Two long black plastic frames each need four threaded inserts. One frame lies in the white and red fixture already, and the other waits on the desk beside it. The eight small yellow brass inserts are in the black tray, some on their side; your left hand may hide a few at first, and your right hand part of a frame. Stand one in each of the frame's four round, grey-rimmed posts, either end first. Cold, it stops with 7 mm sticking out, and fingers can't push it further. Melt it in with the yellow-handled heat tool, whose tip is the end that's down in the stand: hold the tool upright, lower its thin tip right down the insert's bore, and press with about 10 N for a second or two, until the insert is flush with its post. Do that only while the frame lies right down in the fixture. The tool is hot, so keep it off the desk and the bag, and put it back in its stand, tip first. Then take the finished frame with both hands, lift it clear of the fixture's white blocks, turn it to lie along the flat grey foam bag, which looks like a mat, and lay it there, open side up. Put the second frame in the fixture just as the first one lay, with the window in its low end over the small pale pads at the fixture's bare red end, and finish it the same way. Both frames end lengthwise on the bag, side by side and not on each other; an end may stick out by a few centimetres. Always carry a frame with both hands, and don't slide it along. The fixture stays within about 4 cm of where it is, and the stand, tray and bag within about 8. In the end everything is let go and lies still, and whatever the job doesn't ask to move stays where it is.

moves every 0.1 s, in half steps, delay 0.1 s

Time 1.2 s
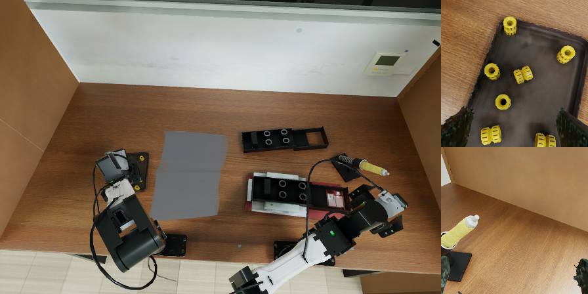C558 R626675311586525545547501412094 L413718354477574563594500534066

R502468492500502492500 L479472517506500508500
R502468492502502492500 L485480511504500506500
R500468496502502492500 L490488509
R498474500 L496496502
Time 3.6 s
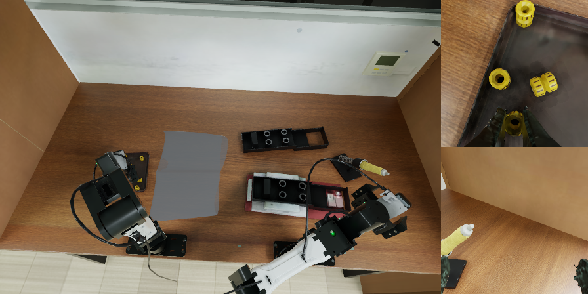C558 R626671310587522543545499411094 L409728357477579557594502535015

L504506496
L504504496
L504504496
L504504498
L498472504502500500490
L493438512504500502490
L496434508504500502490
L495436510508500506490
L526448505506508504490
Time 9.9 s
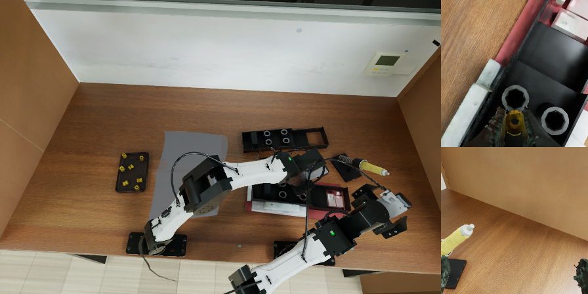C558 R626671310587522543545499411094 L578708338550585518536499407014

L498504500
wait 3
L510508505502498498490
L520514509504498494490
L520520509504498496490
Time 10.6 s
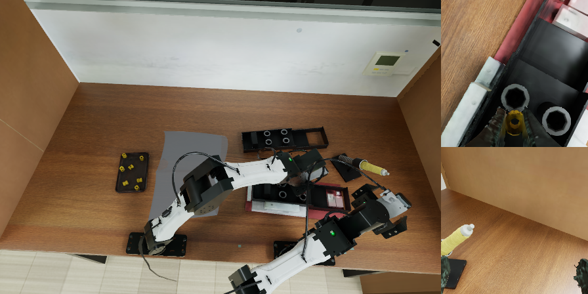C558 R626671310587522543545499411094 L579710338551584518535499407014

L512520505
L508518504
L508512506
L506512504
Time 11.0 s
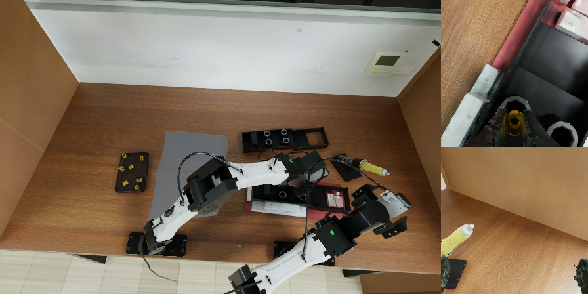C558 R626671310587522543545499411094 L581713339551584518535499407015

L504512502
L502514502
L504516504
L502520502
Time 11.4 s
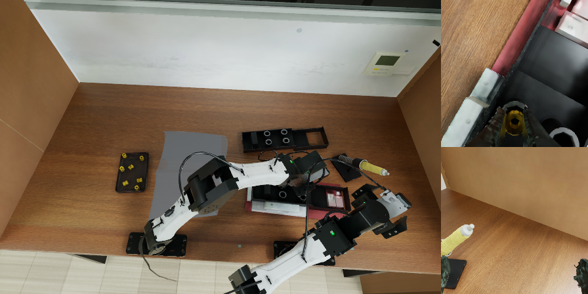C558 R626671310587522543545499411094 L581713339552584519535499407015

L500522502500498504490
L498518500
L498510500
L498506502
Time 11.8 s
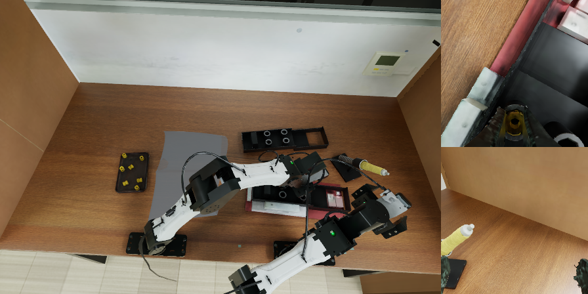C558 R626671310587522543545499411094 L581715339551584518535499407015

L498506502
L498506502
L498506502
L500506500
L500506500
L500506500
L500506500
L500506500
L498506500
L498506500
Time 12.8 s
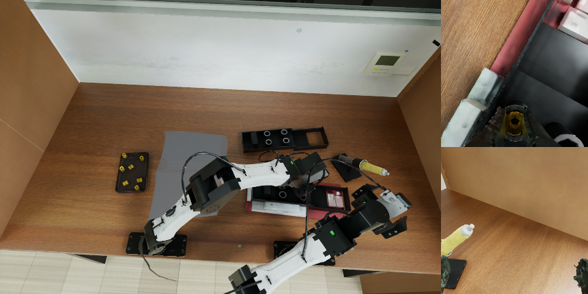C558 R626671310587522543545499411094 L581715339551584519536499407015

L498506500500500500519
L498506500500500500519
L498506500498500500514
L496502500
L496492500
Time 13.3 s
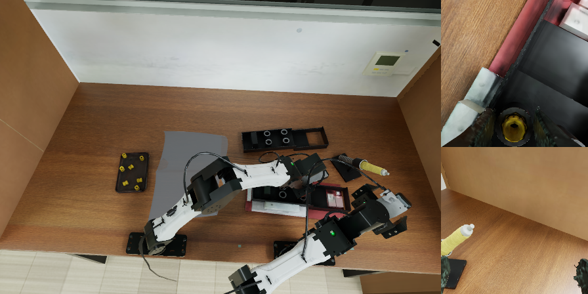C558 R626671310587522543545499411094 L582717339550585519536499407032

L496492500
L496492500
L498490500
L500488500
L500486500
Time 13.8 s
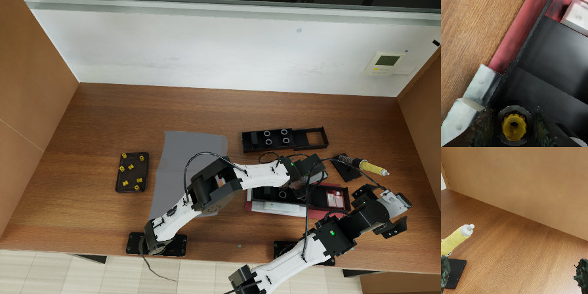C558 R626671310587522543545499411094 L581718339549585518536499407032

L502462500
L504436500
L506428502504500494500
L516416505505500488500
L512424505505500488500
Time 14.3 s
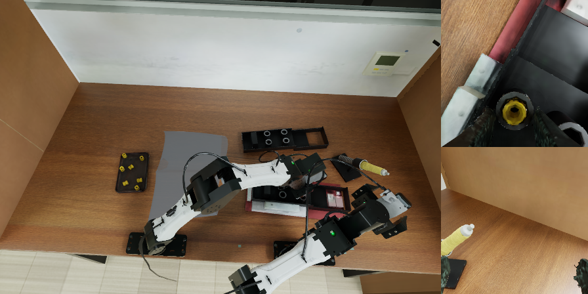C558 R626671310587522543545499411094 L579715338547587517536499407032

L508434504504500492500
L484444507502498496500
L465448512500498498500
L417458516496494504500
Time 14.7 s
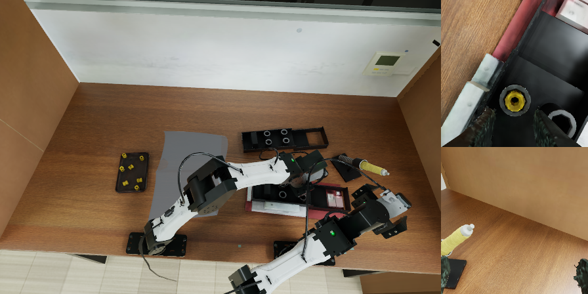C558 R626671310587522543545499411094 L578711338547587517536499407032

L371478527491492515500
L346494534487490521500
L346498534487492521500
L349498526487494521500
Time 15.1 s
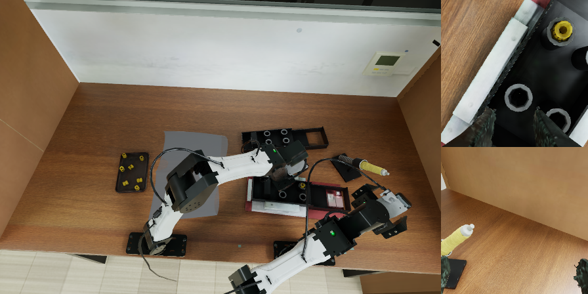C558 R626671310587522543545499411094 L553709342535593514544497410032

L349498524485496519500
L351500524485496519500
L349502524487498519500
L351504522487498519500
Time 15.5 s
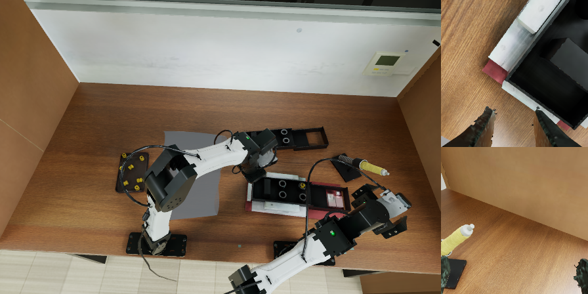C558 R626671310587522543545499411094 L526710346521597508551496414032

L349504522487500521500
L349504524487500521500
L349504524487500521500
L347504526487500521500
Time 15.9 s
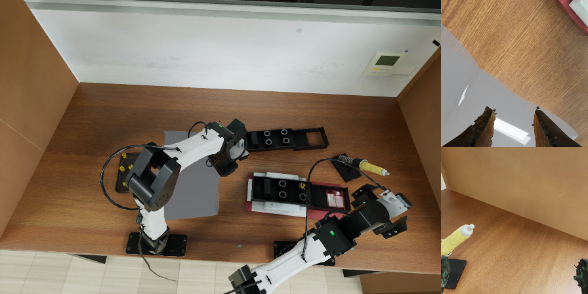C558 R626671310587522543545499411094 L504711350510599500557494418032

L345504528489502523500
L344502534491502524500
L342500536491502524500
L340498540491502526500
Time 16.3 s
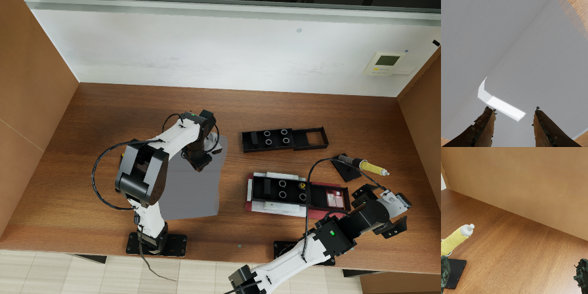C558 R626671310587522543545499411094 L475712355499600492564495423032

L338500545491502526500
L336502551489504529505
L332502549488504531505
L330506543486502531500
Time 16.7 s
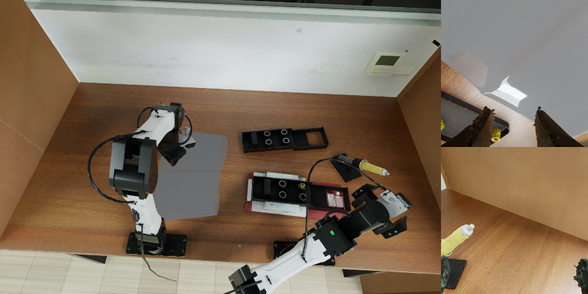C558 R626671310587522543545499411094 L449712361487598486569499427036

L326508535484502531500
L329518515476502531500
L334528497468502530500
L376544495473504521500
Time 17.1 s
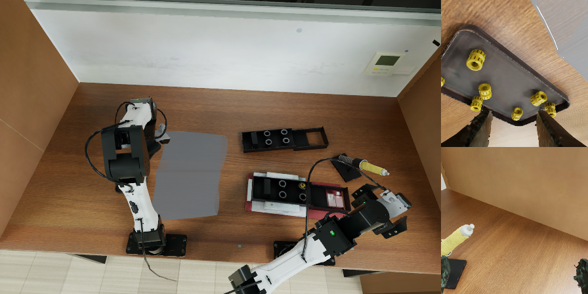C558 R626671310587522543545499411094 L422715364475594476572502431036

L414552501481506517500
L454534508491508511500
L476516505492506506500
L484506503494504502500
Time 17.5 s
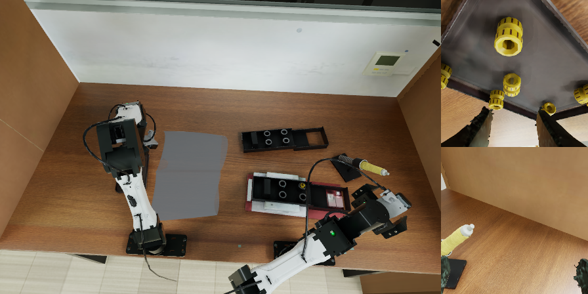C558 R626671310587522543545499411094 L414721364469590470572501430036

L486506503496504502500
L486506505
L488506503
L490506505
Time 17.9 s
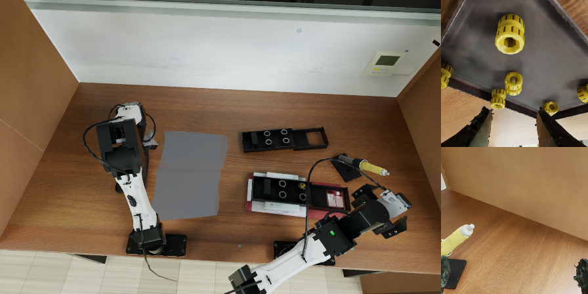C558 R626671310587522543545499411094 L413721363468590469571501429036

L492502504
L496498506
L498498504
hold
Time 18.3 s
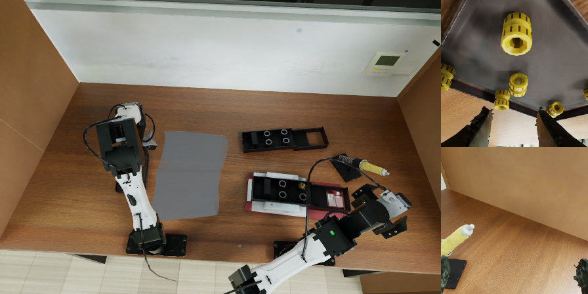C558 R626671310587522543545499411094 L412722364467589469570501429036

hold
hold
L502518498496500498500
L504536496492498496500
L504546496490498497500
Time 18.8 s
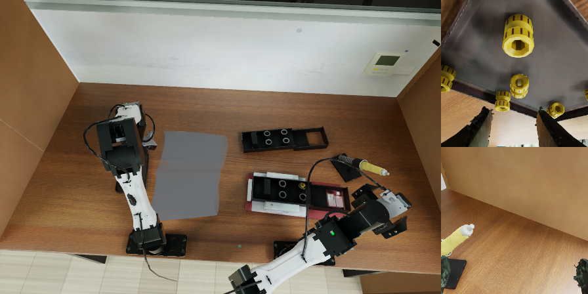C558 R626671310587522543545499411094 L412724364468589467570499429036

L504546498492498496500
L502528502
L502512502
L502502504
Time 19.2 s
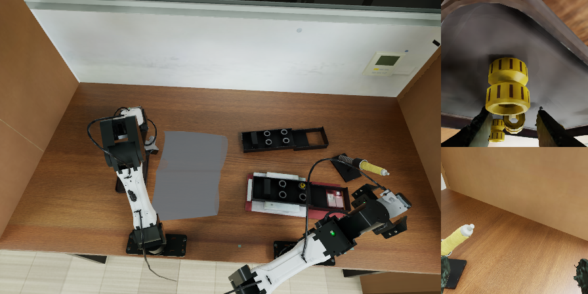C558 R626671310587522543545499411094 L412730363469587463570495429036

hold
L502502502502498498464
L502502502502498498464
L502502500502500498487
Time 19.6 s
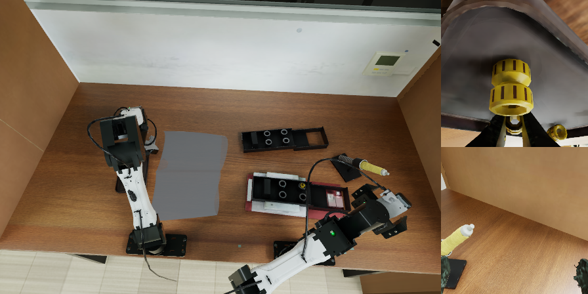C558 R626671310587522543545499411094 L412730363469588463570495429014

L504502500502500498487
L504502500500500498487
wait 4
L500474506502500500490
L499446512504500500490
L498438508
L498440500502500502490
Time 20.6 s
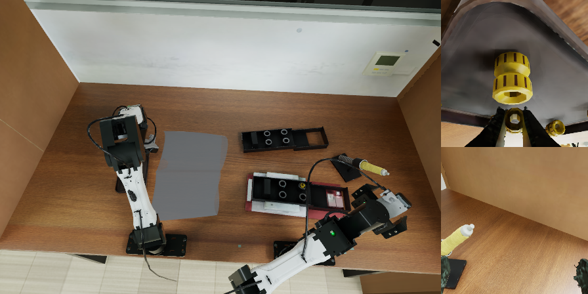C558 R626671310587522543545499411094 L412727364470588463571494429014

L530440490506504496490
L556438491511506489490
L601436481517510479490
L642444466518514471490
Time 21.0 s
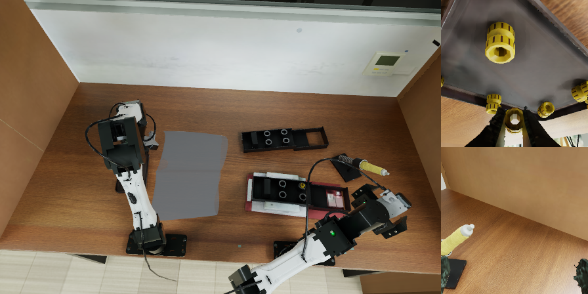C558 R626671310587522543545499411094 L417720363473590467569494428014

L666452459518516463490
L670458459518514461490
L668462461518512459490
L670466457518512459490
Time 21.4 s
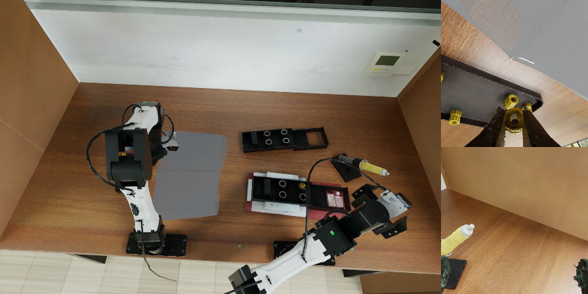C558 R626671310587522543545499411094 L443713357487596477558489420014

L670470457518510457490
L670470453516510457490
L668470451514510457490
L667470447512510457490
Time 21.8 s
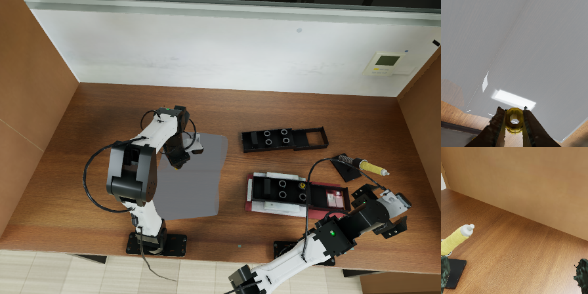C558 R626671310587522543545499411094 L467710353503599488548488413014

L665472445512508457490
L663474443510508459490
L659476442508508460490
L657476440506508460490
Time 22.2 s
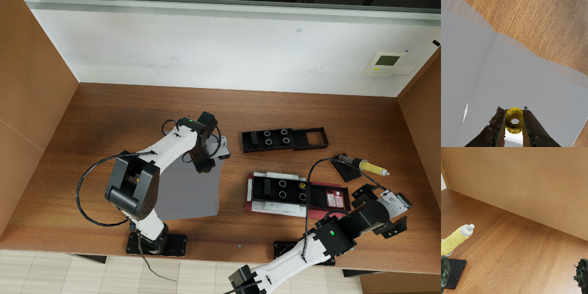C558 R626671310587522543545499411094 L494707349524597498536489407014

L653478438506508462490
L651478438506510464490
L649476440506510464490
L649478444506510464490
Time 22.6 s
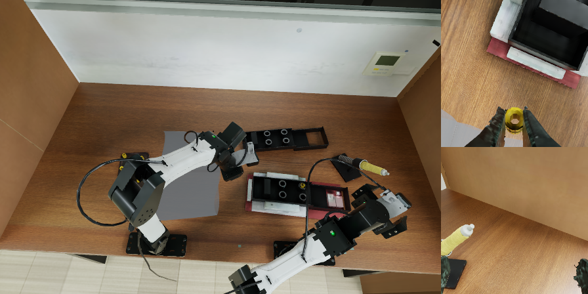C558 R626671310587522543545499411094 L526702342549587505523493403014

L649484446504510466490
L651490448504512468490
L652490450506512468490
L654486454508512466490
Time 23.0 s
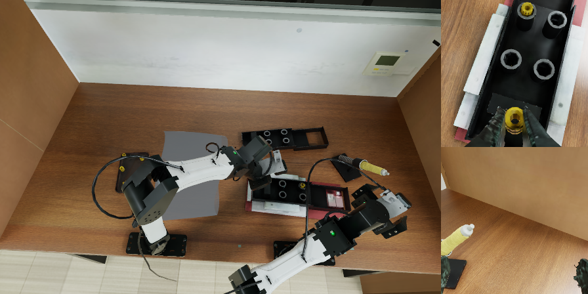C558 R626671310587522543545499411094 L553701335568573506513496401014

L628508455507510476490
L604532456505508484490
L567548470502502494490
L545550482
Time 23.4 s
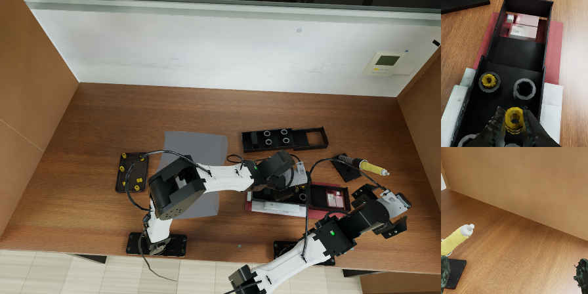C558 R626671310587522543545499411094 L572706328577564503505499400014

L526526495
L516504497
L512490497
L512484497
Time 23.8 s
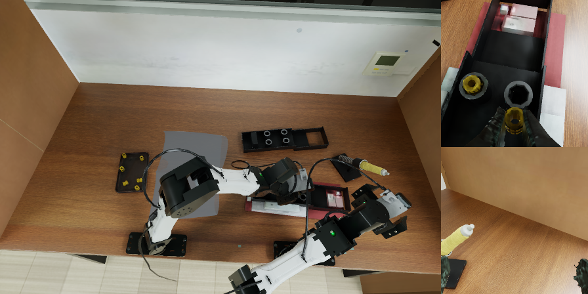C558 R626671310587522543545499411094 L573711328576565503506498400014

L512484495
L512486495
L510488497
L506490500
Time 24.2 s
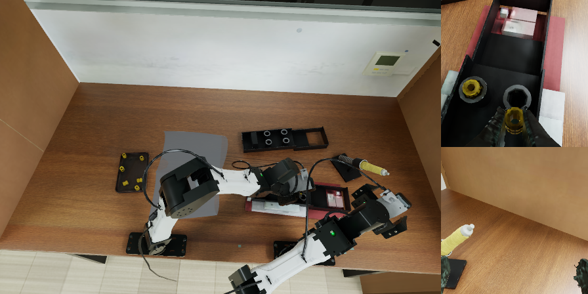C558 R626671310587522543545499411094 L574710327577564504506498400014

L504494502
hold
hold
hold
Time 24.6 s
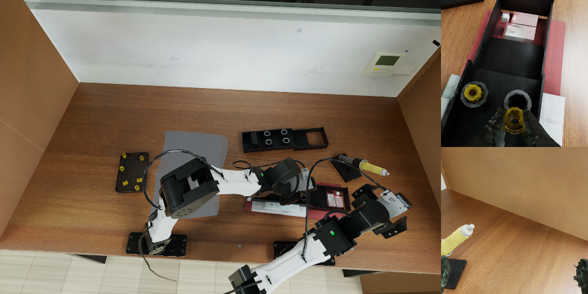C558 R626671310587522543545499411094 L575709328577564504507499400014

hold
L514504497500504494490
L528508495499508486490
L524522493497508490490
L509536489494508500490
L501536488494506504490
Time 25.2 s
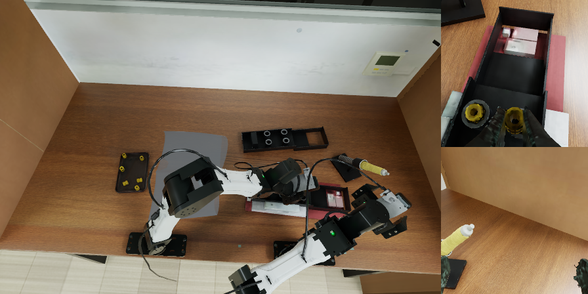C558 R626671310587522543545499411094 L579710328581559504505500400014

L502526492496504502490
L504518492
L502516492
L504516494498504500490
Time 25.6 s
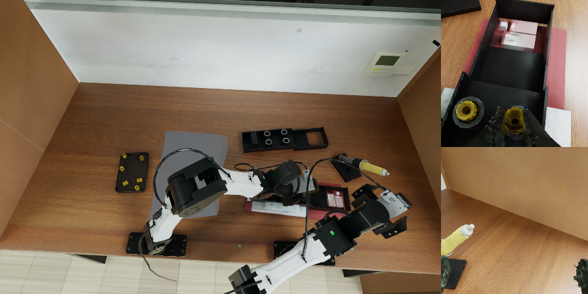C558 R626671310587522543545499411094 L579712328580559504505499400014

L504516496
L502520494
L500524494496504502490
L498522494496504502490
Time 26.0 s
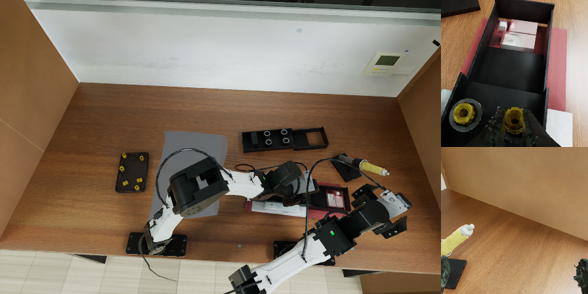C558 R626671310587522543545499411094 L580713328581559504505500400014

L498522494496504502490
L496522494496504504490
L496522494496502504490
L496522494496502504490
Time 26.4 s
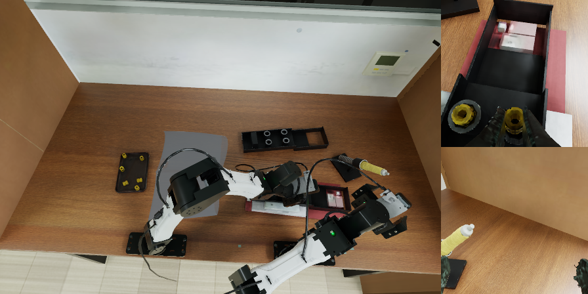C558 R626671310587522543545499411094 L580713328581558503504499400014

L496522494496502504490
L494520494496502504490
L494520496
L494520496
L494518496
L492518496
L492518496
L494518496
